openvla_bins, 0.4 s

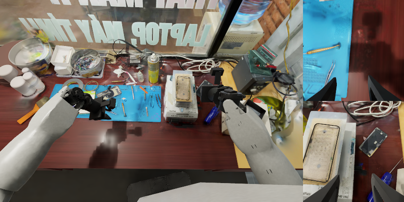R 252 -48 682, 0 -25 97, 100 1 0, 43. L -212 67 747, 43 40 81, 5 88 -47, 43. Base. Head -12 62. Camera 818, 0 -47 -88

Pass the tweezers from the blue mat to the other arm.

128 128 128 128 128 128 120 128 128 128 128 128 128 123 143 127 130 128 128
